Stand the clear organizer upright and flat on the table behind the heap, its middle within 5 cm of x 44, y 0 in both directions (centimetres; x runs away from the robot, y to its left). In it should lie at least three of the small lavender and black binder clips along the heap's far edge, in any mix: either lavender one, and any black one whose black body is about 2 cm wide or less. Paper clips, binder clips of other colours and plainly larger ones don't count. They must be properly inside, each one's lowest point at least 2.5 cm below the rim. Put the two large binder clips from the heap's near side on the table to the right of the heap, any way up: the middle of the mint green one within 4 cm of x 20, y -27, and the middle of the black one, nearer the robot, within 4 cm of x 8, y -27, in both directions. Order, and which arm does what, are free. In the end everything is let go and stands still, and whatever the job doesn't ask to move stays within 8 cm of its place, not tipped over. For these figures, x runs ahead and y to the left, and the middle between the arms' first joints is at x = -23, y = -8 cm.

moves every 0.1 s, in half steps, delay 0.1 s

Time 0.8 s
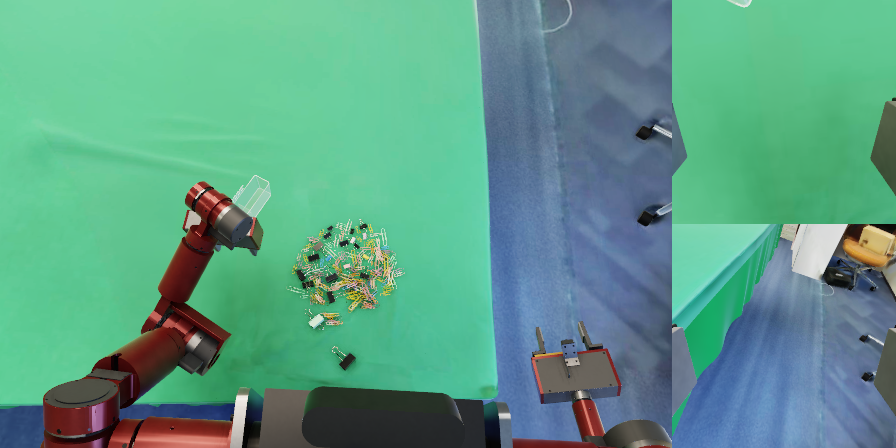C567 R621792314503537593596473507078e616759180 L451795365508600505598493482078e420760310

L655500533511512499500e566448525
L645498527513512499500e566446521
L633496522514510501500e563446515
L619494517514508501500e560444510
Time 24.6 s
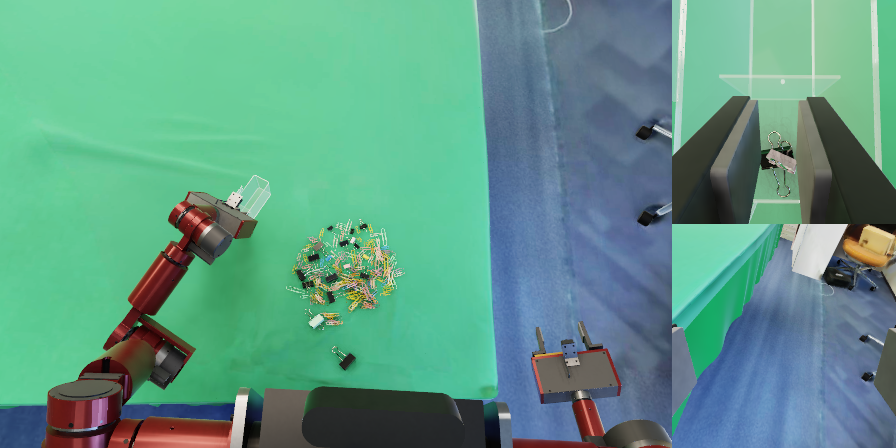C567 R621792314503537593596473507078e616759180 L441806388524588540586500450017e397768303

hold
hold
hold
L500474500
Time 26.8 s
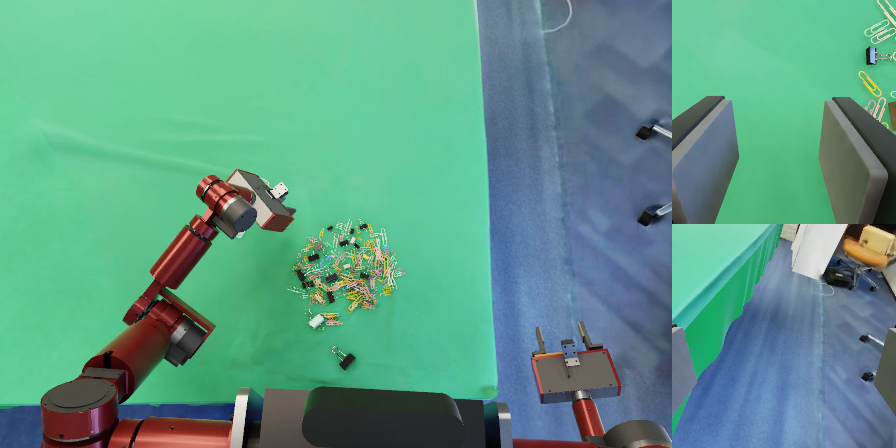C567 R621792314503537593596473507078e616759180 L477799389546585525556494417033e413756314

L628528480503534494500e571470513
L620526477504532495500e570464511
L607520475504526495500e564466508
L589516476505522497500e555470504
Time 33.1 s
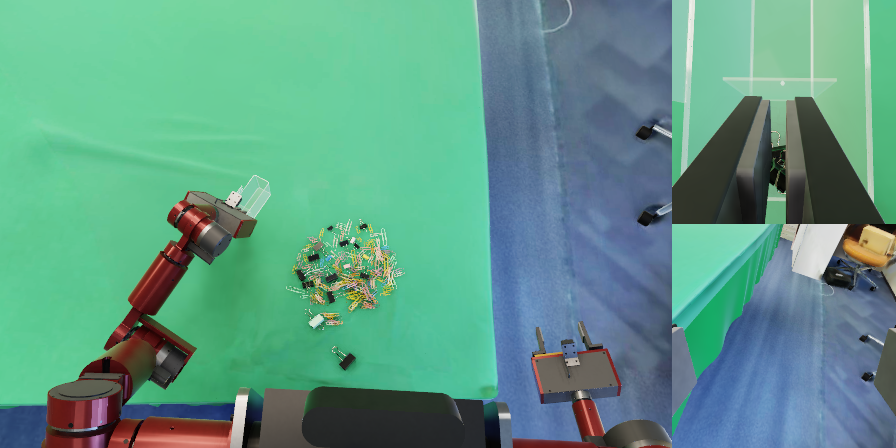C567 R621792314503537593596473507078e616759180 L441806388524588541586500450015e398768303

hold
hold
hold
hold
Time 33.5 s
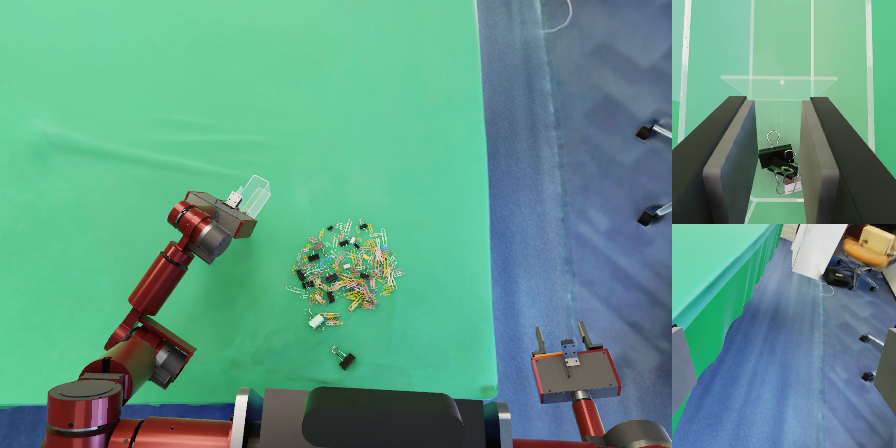C567 R621792314503537593596473507078e616759180 L441806388524588541586500450017e398767304

L500450500
L499402498
L500424504504500498540
L501462506505500497540
L500486500502500499534
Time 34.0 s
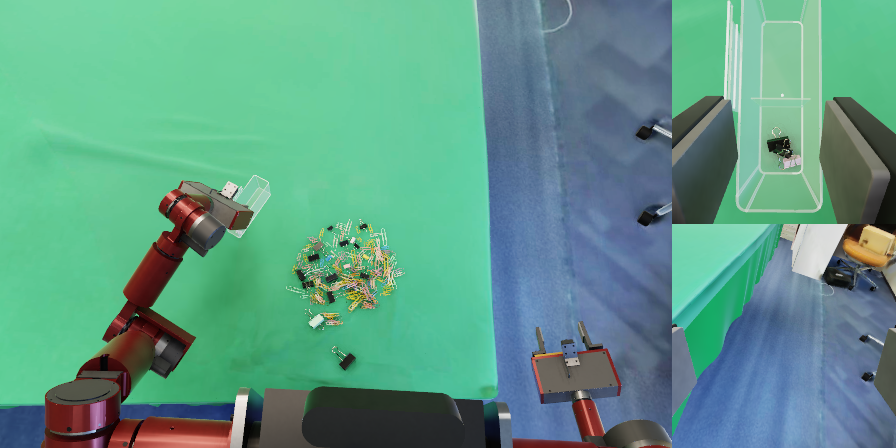C567 R621792314503537593596473507078e616759180 L441791388525588541586500449055e398764307

L500496500500500500514
hold
hold
hold
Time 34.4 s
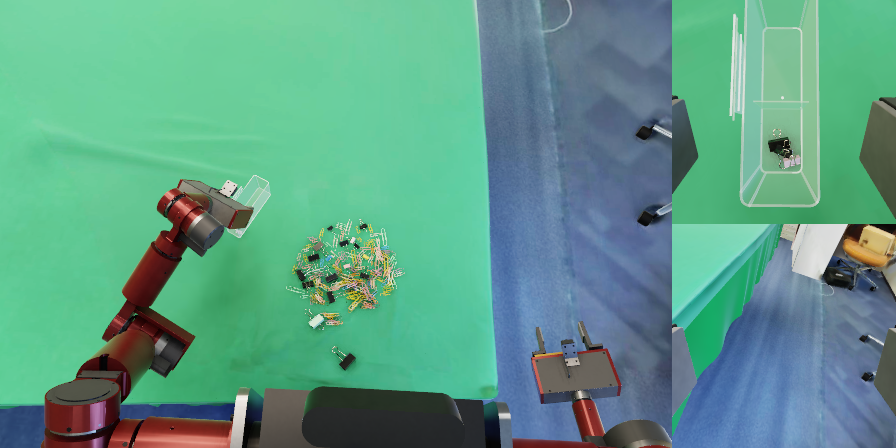C567 R621792314503537593596473507078e616759180 L441791388525588541586500449068e397764307

L498512496
L496524493
L496522493
L499522498500500500488
L501526502500500500488
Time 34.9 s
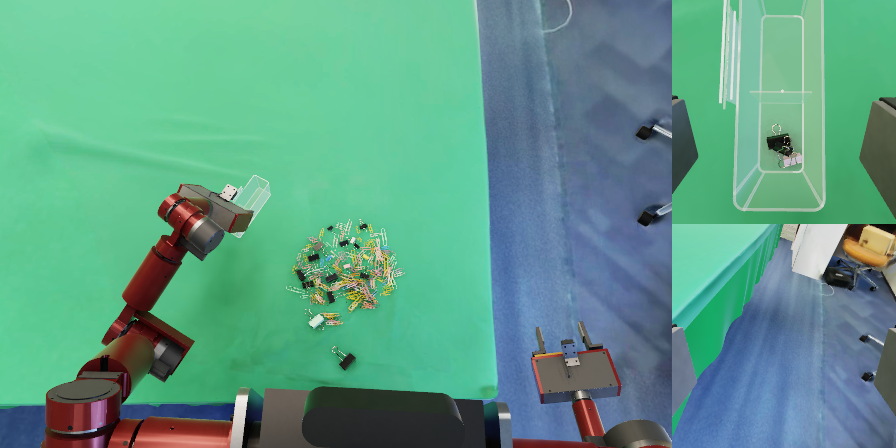C567 R621792314503537593596473507078e616759180 L440795388525587542586500449061e397765305

L500530500
L500528500
L502526499
L502522499
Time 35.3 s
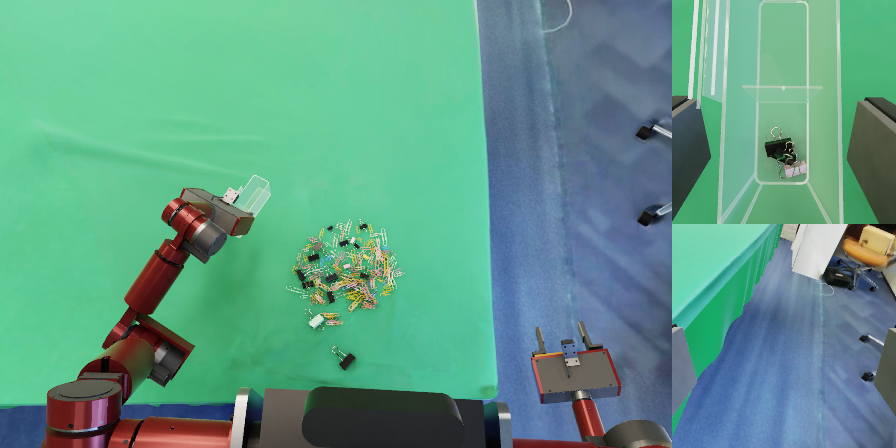C567 R621792314503537593596473507078e616759180 L440801388525587542586500449057e397767303

L500520500
L501520502
L502512499
L502502499500500500481
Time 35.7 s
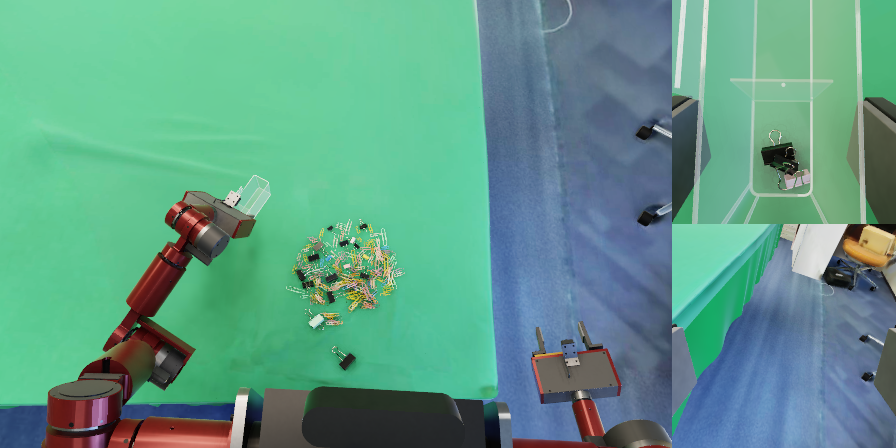C567 R621792314503537593596473507078e616759180 L441804388525588542586500449057e397768302

L500500500500500500481
L500500500500500500494
L500500500500500500494
L500500500500500500494
L500490500500500500504
L500480500
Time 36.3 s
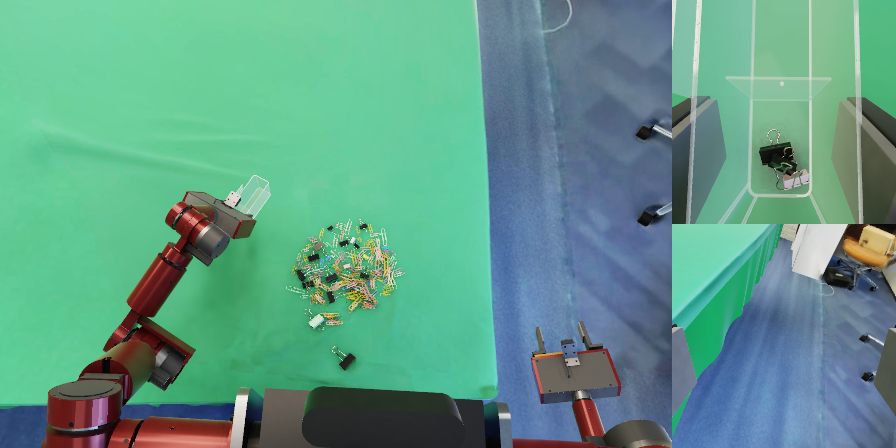C567 R621792314503537593596473507078e616759180 L441804388525588541586500449044e397768303

L501464502
L501452502
L501470502
L499492503
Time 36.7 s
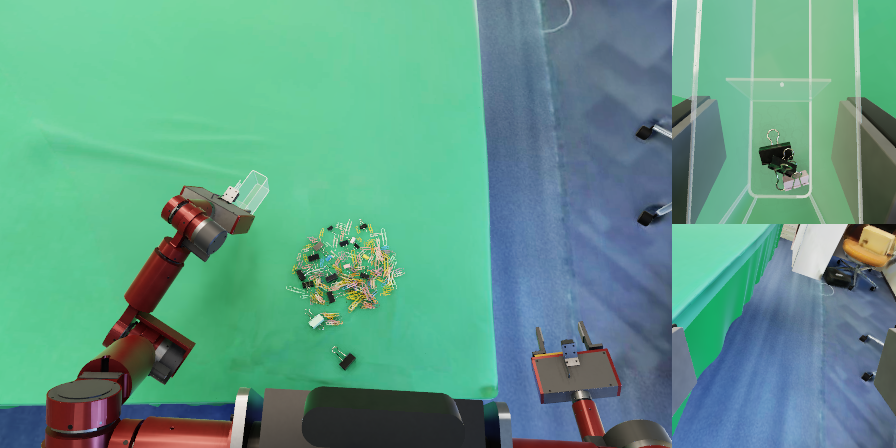C567 R621792314503537593596473507078e616759180 L441797388525588542586500449044e397766304

hold
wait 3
L506500503e504498503
L524504510e514494508
L546510521498500496500e528488517
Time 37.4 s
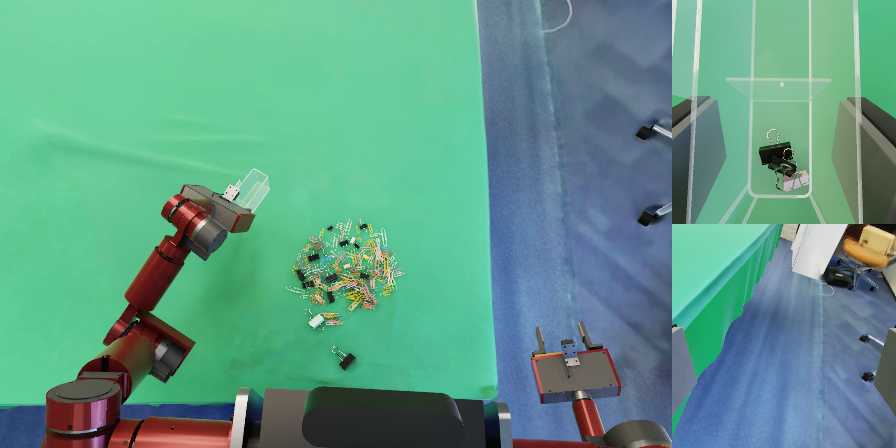C567 R621792314503537593596473507078e616759180 L443797389524588542586500449044e400764306

L566514528496498493500e543482524
L583512530495498496500e553474530
L594510530496500497500e562466534
L602508531e566460532
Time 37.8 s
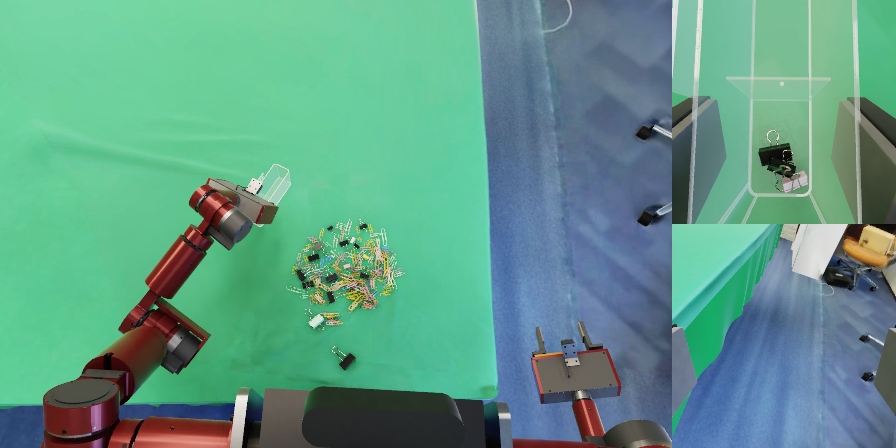C567 R621792314503537593596473507078e616759180 L459801396527588539587495451044e410759311

L604506527e569454530
L599500523e570450528
L592494518501502502500e567446522
L583492514502502504500e564446517
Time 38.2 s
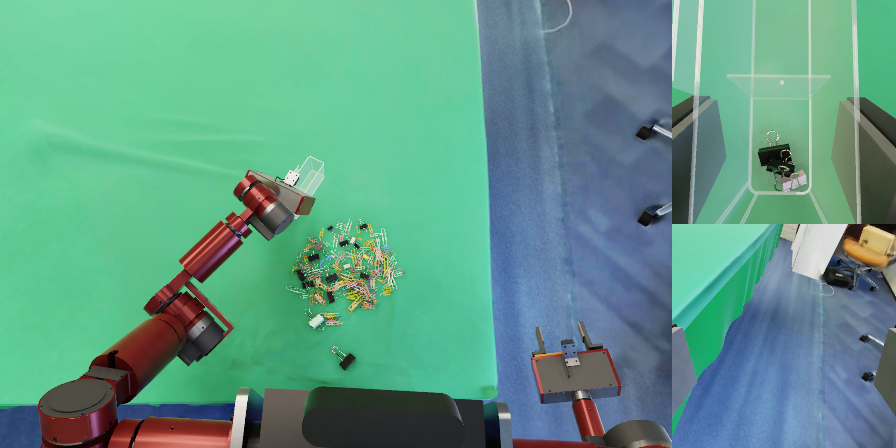C567 R621792314503537593596473507078e616759180 L478802400527588539587495450044e422751317

L570488511505502504500e557452512
L555488508505502504500e545460507
L537490505e532468505
L523492504503500501500e519482501
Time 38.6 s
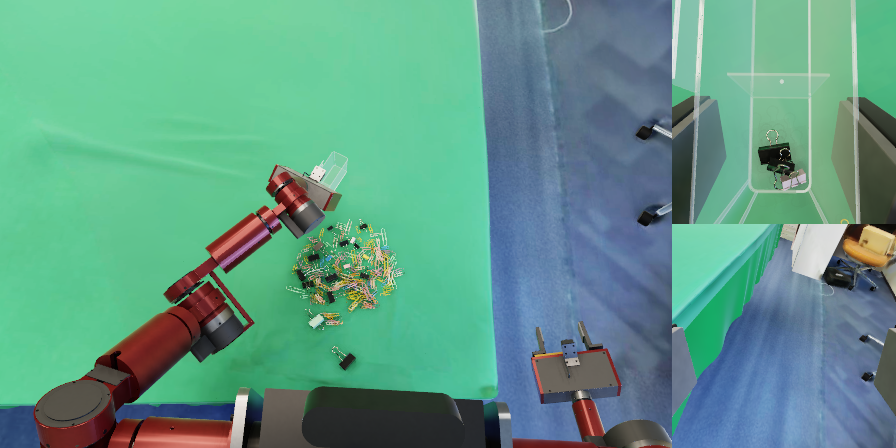C567 R621792314503537593596473507078e616759180 L492800403525588541586499449044e433741319

L510496501e507494501
hold
hold
hold
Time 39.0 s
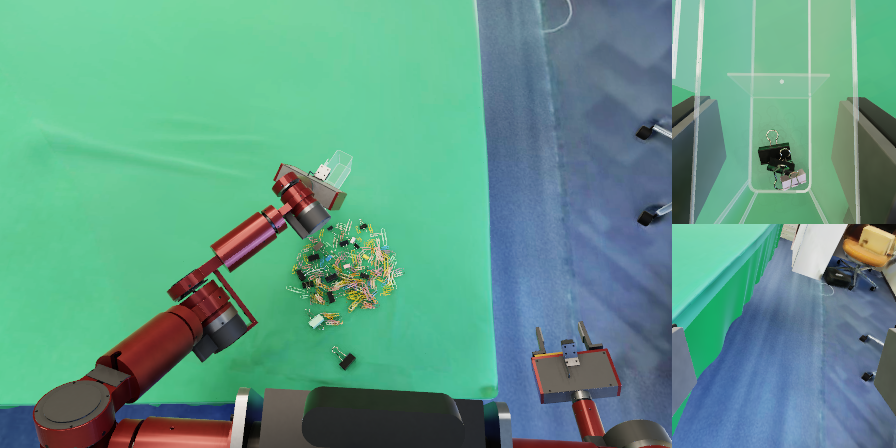C567 R621792314503537593596473507078e616759180 L493800403525587542586500450044e435740319

hold
L500510500
L500520500
L499518498
L499514498
L500512500
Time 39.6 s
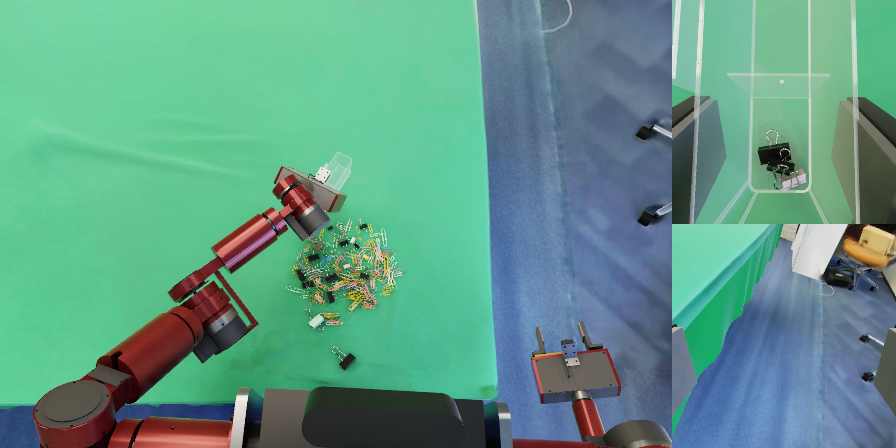C567 R621792314503537593596473507078e616759180 L493803403525587542586500450044e435740319

L500508500
L500502500500502500526
L500500500500502500526
L500500500500500500512
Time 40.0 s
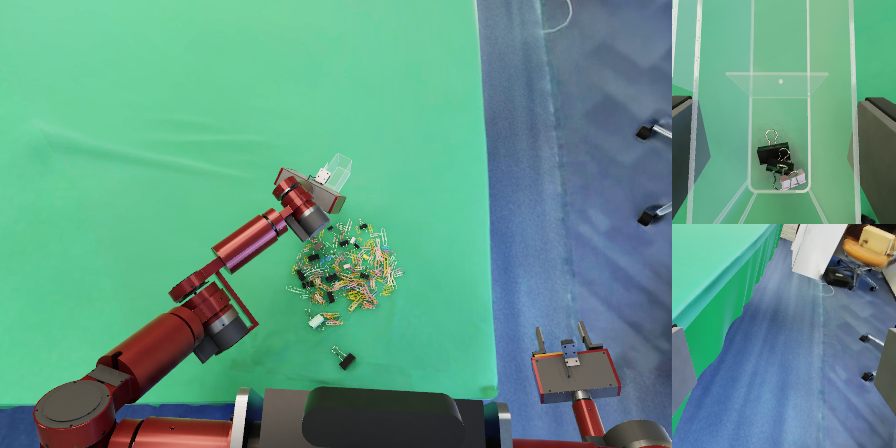C567 R621792314503537593596473507078e616759180 L493804403525587542586500449070e435741319

hold
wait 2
L495462491
L490424482
L488408482
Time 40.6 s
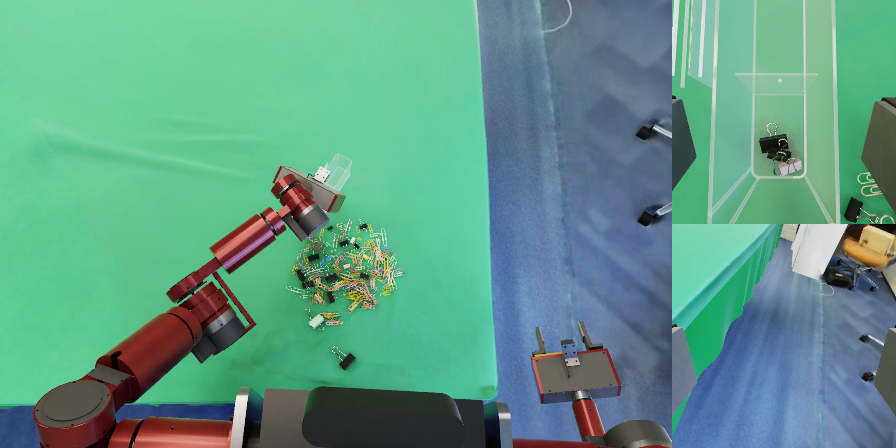C567 R621792314503537593596473507078e616759180 L492796401525588541586500449070e433741319

L487398480
L492440490
L498484501
L498500501
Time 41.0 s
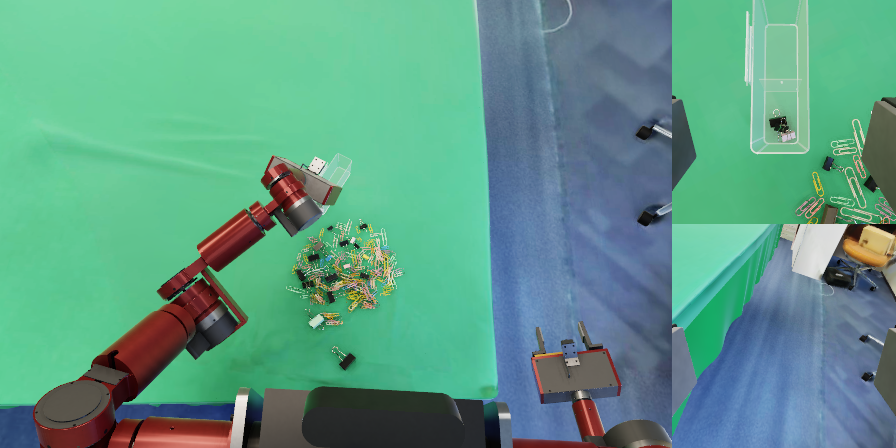C567 R621792314503537593596473507078e616760181 L490783398525587542586500449070e429741320

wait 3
R496496505503500501500e499502503
R484486516506496503500e500510509
R467472532514492508500e502522520
R448456547522486511500e500532530
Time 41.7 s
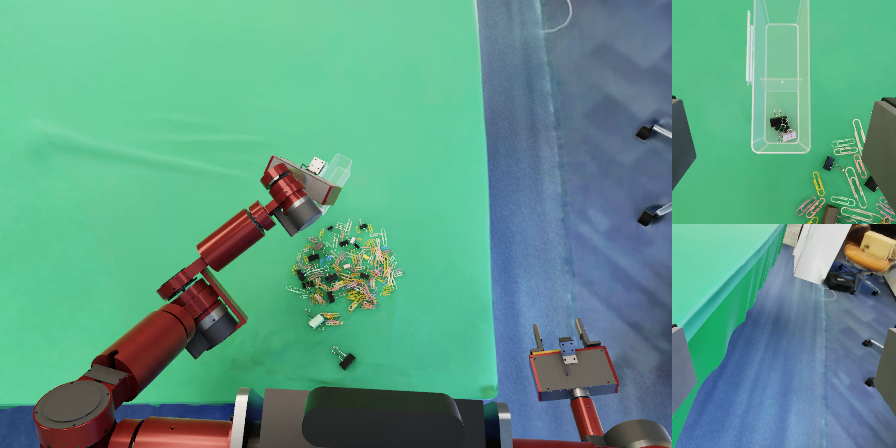C567 R617788318499531595597476509078e616762183 L490783398525587542586500449070e429741320

R430444555527482512500e502540540
R412430560531476515500e502546549
R397424557532470517500e502550561
R379414551535464517500e499550569
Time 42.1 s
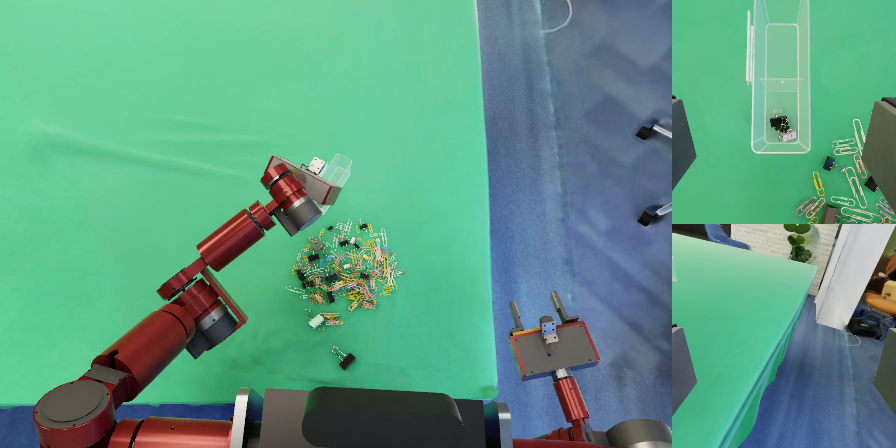C567 R598774330478508597596484523078e616771194 L490783398525587542586500449070e429741320

R365414538532456517500e501552580
R356420525528450514500e501548589
R350428510525444509500e503544597
R348440493519440505500e504538603
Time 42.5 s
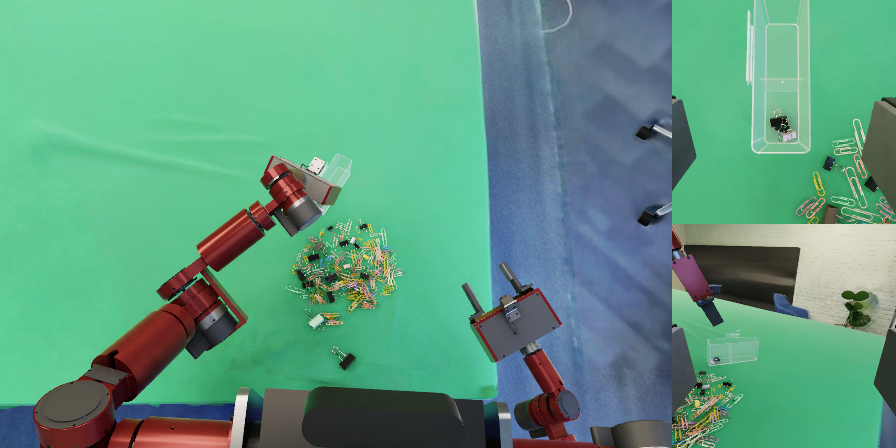C567 R566757334443483580582486555078e617781212 L490783398525587542586500449070e429741320

R353460478513440499500e504530607
R361482467509438491500e504522610
R376506461501440481500e503512613
R395526462496446472500e503504613
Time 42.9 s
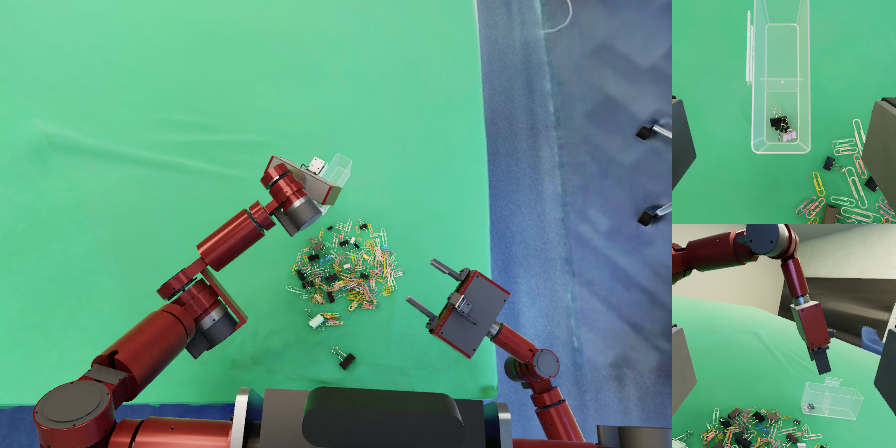C567 R534754326411485544546479586078e617785235 L490783398525587542586500449070e429741320

R417544466492450468500e502494611
R440558474488456461500e503486608
R462566485487466455500e503480601
R484568495487476455500e503474592
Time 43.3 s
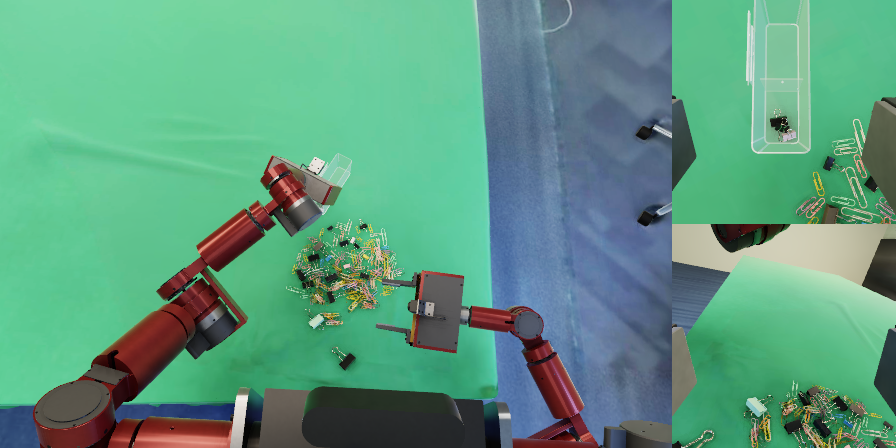C567 R520767319402517510507482598078e618783257 L490783398525587542586500449070e429741320

R503566505485482456500e503472583
R517560514485488456500e500468575
R524550519488494458500e502470565
R528540521490500465500e502472554
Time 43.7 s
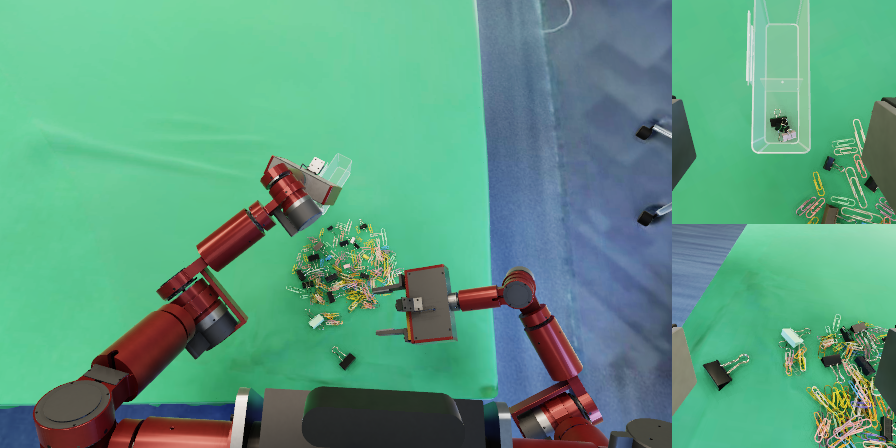C567 R523782320413549497493494600078e618778273 L490783398525587542586500449070e429741320

R527530519492502473500e502476540
R522520515496502480500e500482530
R513510511498502488500e500488516
R505502504e499496507
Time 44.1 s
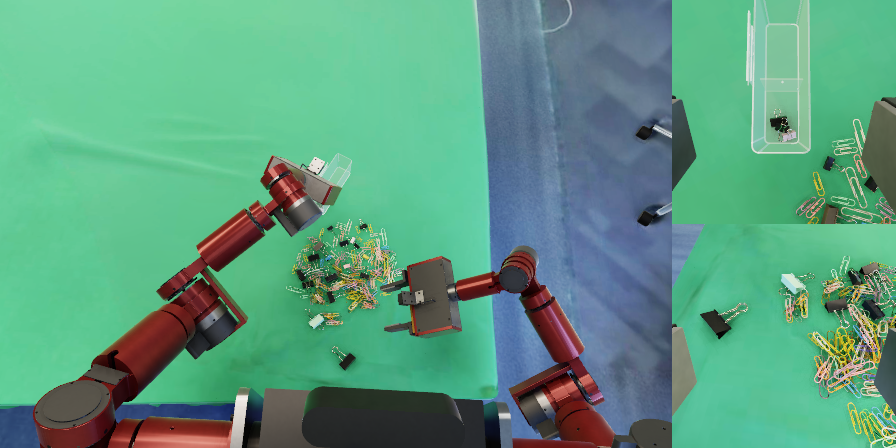C567 R527787323422563495494500600078e619774280 L490783398525587542586500449070e429741320

hold
hold
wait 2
R482480501497514495500
R464460501494530489500
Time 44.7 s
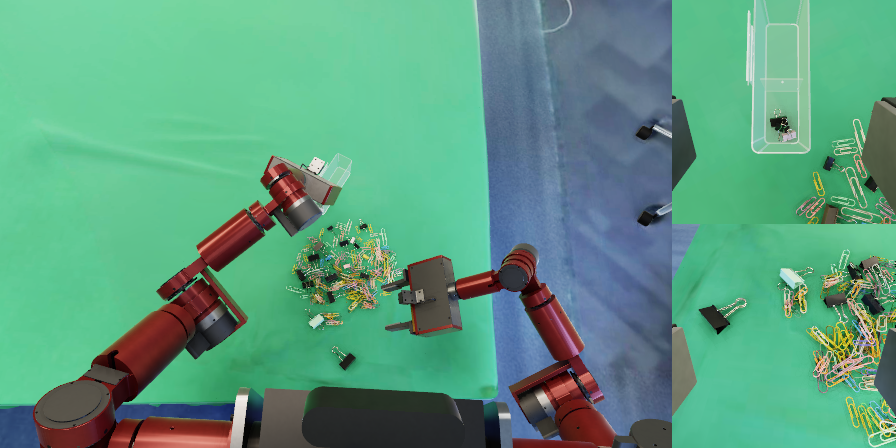C567 R526785324424564498499502600078e618773281 L490783398525587542586500449070e429741320

R475472500499518494500
R492492498
hold
hold
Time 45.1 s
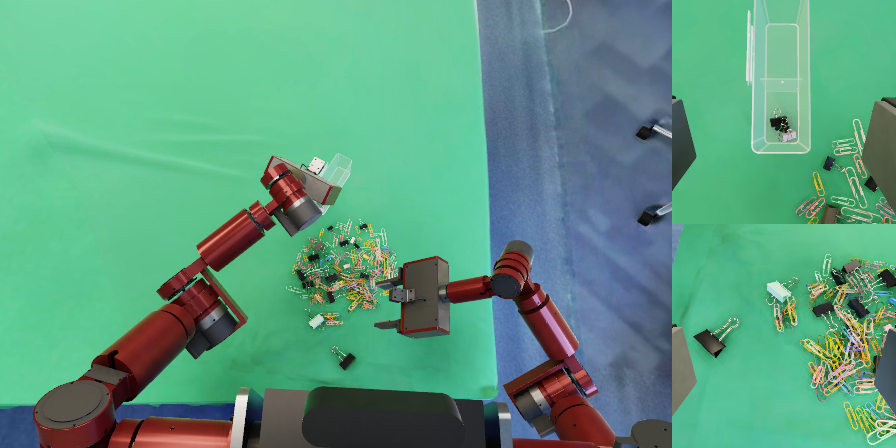C567 R523782324425567504507502600078e615772283 L490783398525587542586500449070e429741320

hold
R497502499e496498502
R490510499495502496500e491498505
R480520497489508492500e482494508
R470524496488512491500e473494508
R463530495486514487500e464492509
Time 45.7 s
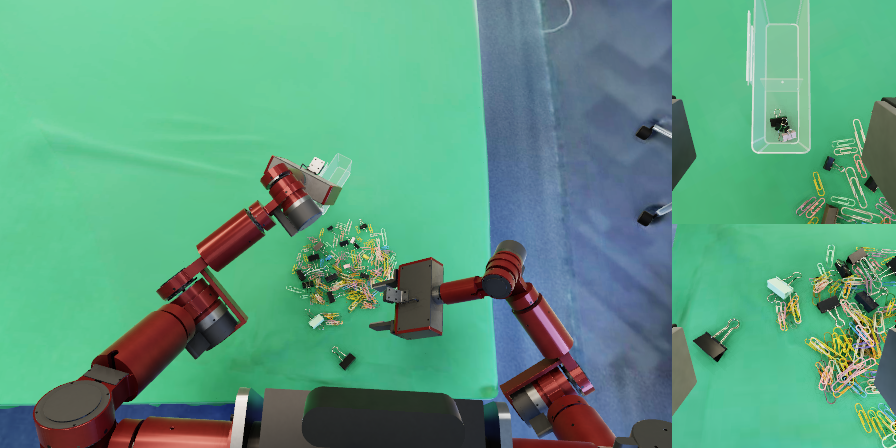C567 R519786323429571504514509599078e611771284 L490783398525587542586500449070e429741320

R456536495485516485500e458488512
R452538492484520484500e453486510
R451540490486524483500e448484508
R449538490489524481500e445482508
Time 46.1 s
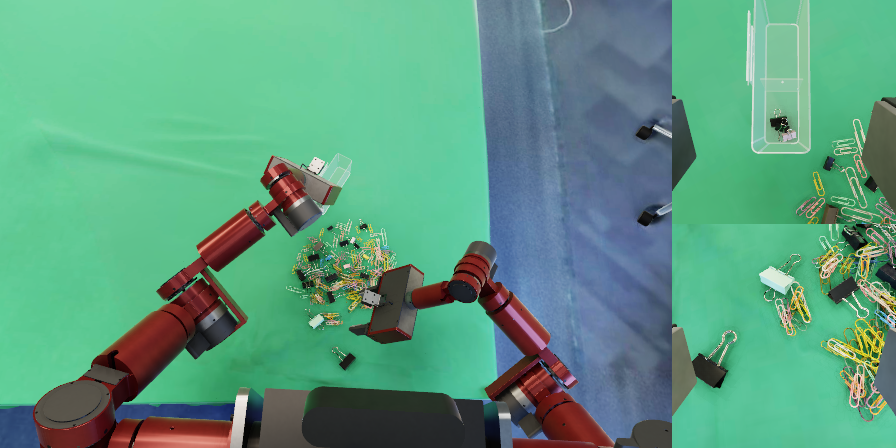C567 R510795322440579505532518593078e602768286 L490783398525587542586500449070e429741320

R450538491491526480500e440478508
R450534493495528482500e441478505
R456528495498530483500e444476501
R460522497503530485500e443474500
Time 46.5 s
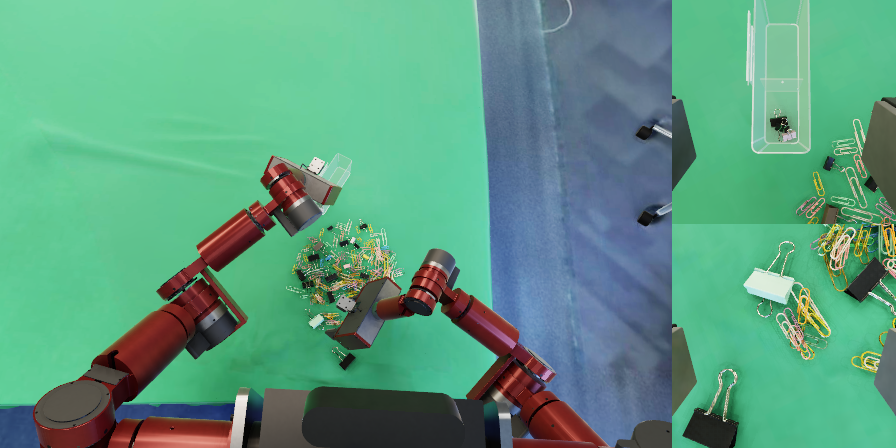C567 R500803321454588513555516582078e590764287 L490783398525587542586500449070e429741320

R462516501507528487500e446474498
R465512503508528489500e447474495
R469506506510526492500e452476492
R472500507511522494500e459478493
